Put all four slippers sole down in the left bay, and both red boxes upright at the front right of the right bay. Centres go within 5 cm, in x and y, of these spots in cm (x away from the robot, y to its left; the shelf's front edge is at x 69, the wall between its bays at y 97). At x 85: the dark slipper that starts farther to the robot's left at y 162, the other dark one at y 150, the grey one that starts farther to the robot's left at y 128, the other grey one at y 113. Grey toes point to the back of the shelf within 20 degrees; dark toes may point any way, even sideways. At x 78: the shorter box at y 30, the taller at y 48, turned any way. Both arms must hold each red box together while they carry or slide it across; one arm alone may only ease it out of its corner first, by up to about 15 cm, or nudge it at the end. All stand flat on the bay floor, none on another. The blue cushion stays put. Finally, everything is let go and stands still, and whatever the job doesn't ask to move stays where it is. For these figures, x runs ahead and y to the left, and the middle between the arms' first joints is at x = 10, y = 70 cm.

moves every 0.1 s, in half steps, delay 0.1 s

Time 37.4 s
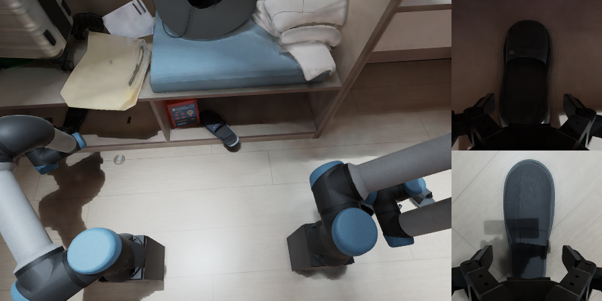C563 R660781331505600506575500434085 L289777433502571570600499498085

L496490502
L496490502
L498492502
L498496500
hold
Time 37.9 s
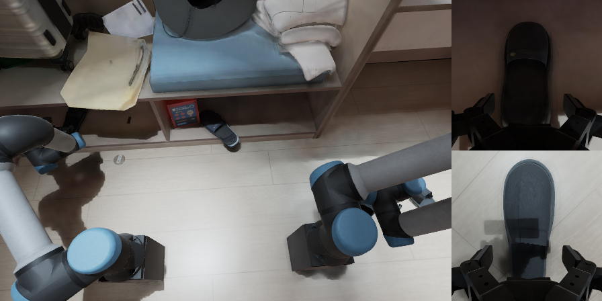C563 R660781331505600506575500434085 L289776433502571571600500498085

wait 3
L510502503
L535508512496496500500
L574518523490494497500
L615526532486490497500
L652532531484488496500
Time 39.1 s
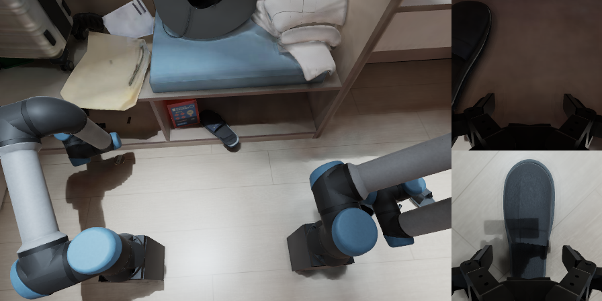C563 R660781331505600506575500434085 L335784439493581559599499513085

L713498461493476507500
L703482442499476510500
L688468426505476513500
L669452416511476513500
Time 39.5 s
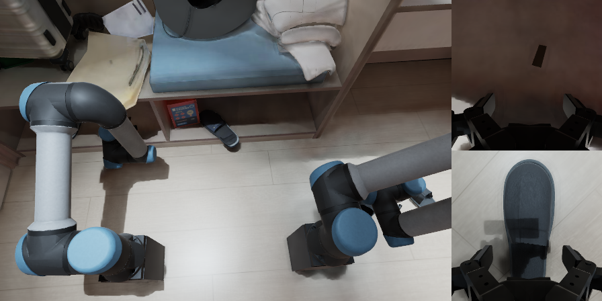C563 R660781331505600506575500434085 L373782429480581555596505528085

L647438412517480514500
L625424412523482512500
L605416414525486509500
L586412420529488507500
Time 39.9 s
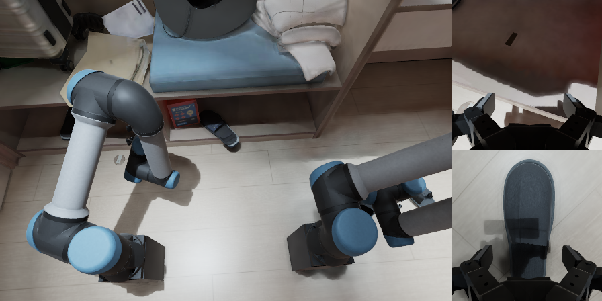C563 R660781331505600506575500434085 L397769413467572561591508540085

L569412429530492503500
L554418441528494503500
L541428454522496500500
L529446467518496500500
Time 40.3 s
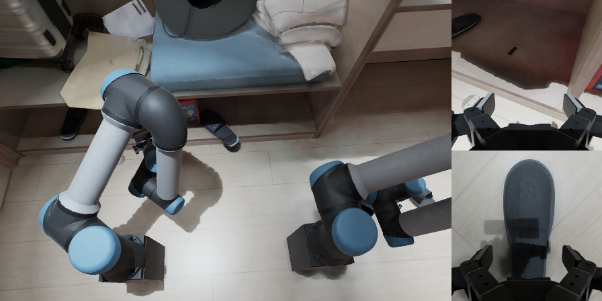C563 R660781331505600506575500434085 L408754401462559571589503545085

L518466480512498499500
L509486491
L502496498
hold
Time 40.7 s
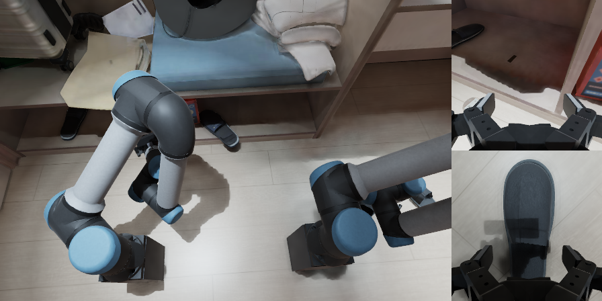C563 R660781331505600506575500434085 L410750399462556574589500546085

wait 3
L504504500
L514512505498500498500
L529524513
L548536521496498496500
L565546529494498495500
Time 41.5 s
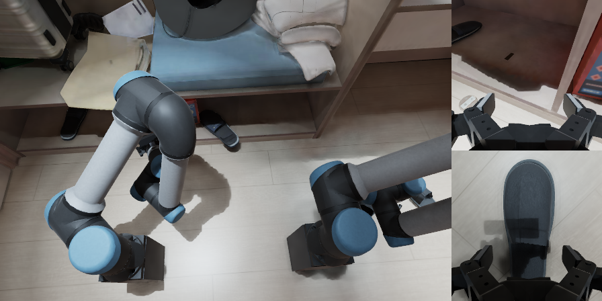C563 R660781331505600506575500434085 L415753401463557573589499546085

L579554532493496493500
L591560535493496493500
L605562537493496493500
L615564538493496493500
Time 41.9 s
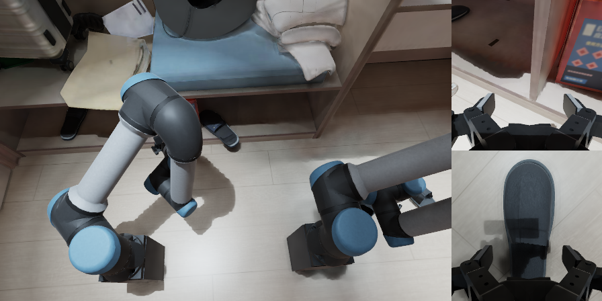C563 R660781331505600506575500434085 L430763407463562569587498548085

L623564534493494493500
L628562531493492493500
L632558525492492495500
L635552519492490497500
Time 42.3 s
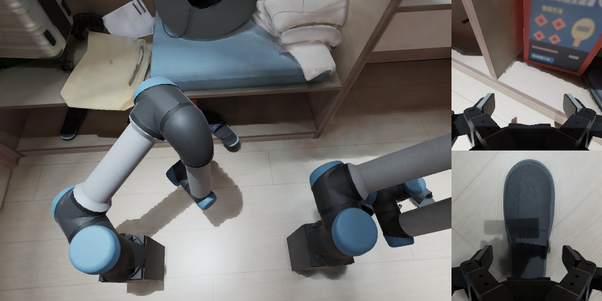C563 R660781331505600506575500434085 L453774413463566565585497552085

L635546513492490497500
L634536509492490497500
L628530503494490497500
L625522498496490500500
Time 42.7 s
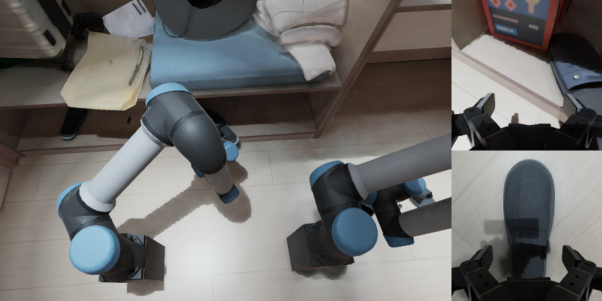C563 R660781331505600506575500434085 L478780415460570559582498558085

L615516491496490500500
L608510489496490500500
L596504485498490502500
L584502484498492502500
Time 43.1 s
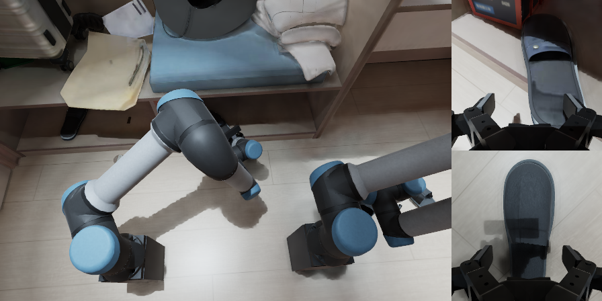C563 R660781331505600506575500434085 L498782413456571555578499563085

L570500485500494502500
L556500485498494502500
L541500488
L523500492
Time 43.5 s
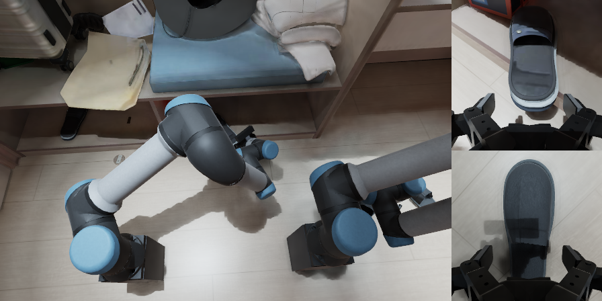C563 R660781331505600506575500434085 L509781411453571553575500566085

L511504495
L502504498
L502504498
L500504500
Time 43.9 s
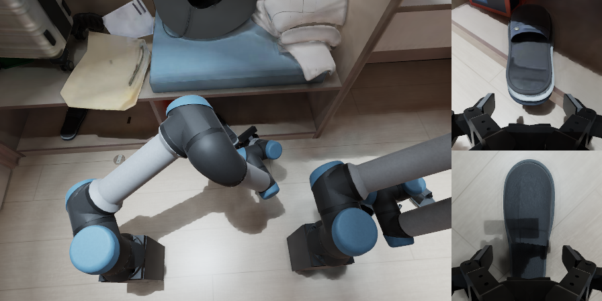C563 R660781331505600506575500434085 L510781410453571553575500566085

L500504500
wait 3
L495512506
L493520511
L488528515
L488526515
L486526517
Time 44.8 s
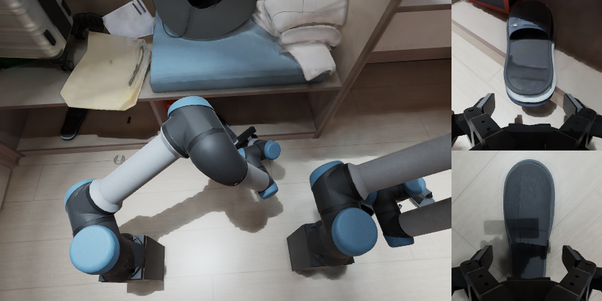C563 R660781331505600506575500434085 L509785412453571553575501566085

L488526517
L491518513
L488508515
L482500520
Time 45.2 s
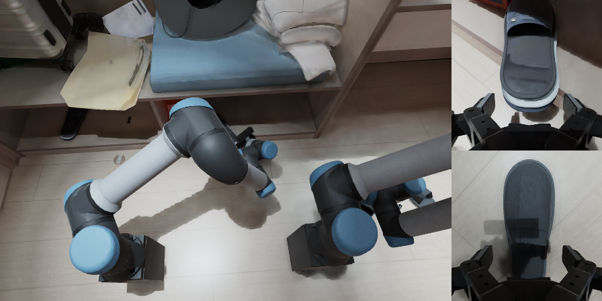C563 R660781331505600506575500434085 L507788415453571553575501566085

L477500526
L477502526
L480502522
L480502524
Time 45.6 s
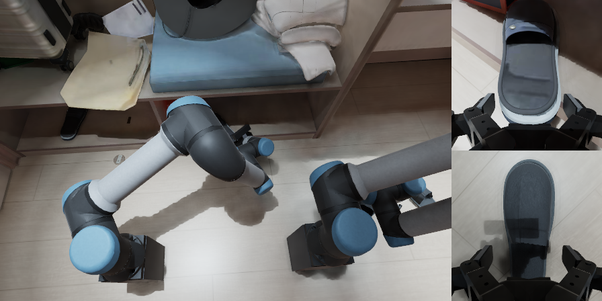C563 R660781331505600506575500434085 L503789419453571553575501566085

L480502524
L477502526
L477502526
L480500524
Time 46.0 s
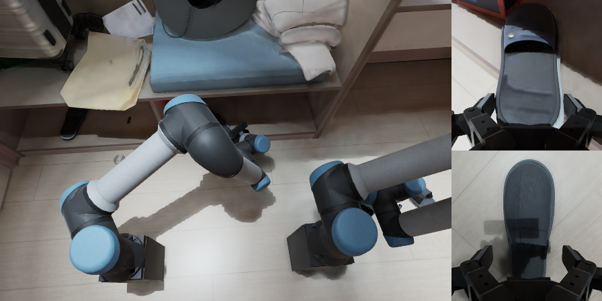C563 R660781331505600506575500434085 L500789423453571553575501566085

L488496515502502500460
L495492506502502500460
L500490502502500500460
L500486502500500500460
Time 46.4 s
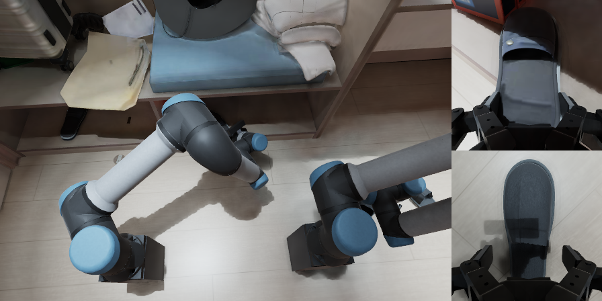C563 R660781331505600506575500434085 L498789425453571553576500565071

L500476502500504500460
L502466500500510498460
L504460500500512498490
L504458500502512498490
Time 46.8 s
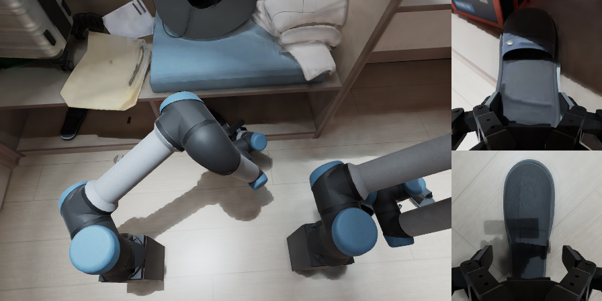C563 R660781331505600506575500434085 L498785424456571555578500562071

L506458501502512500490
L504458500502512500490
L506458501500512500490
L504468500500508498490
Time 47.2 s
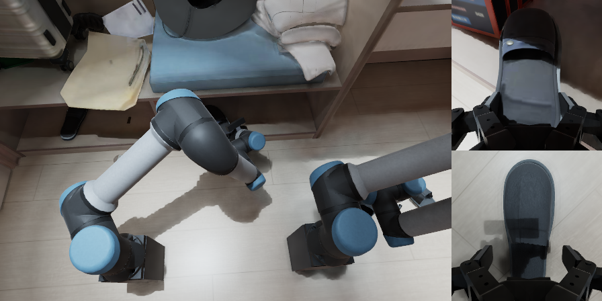C563 R660781331505600506575500434085 L498779424460571558583501556071

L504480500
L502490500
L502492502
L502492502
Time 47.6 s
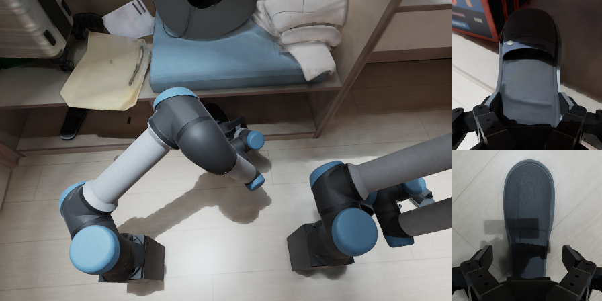C563 R660781331505600506575500434085 L499777424461571559584500555071

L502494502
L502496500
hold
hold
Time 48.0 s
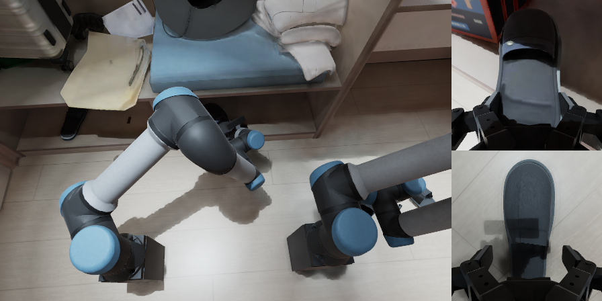C563 R660781331505600506575500434085 L499776424462571559584500555071

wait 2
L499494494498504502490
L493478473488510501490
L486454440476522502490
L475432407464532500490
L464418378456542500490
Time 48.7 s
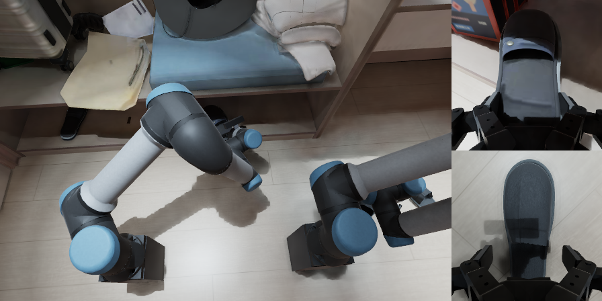C563 R660781331505600506575500434085 L496770415467578554589507544071

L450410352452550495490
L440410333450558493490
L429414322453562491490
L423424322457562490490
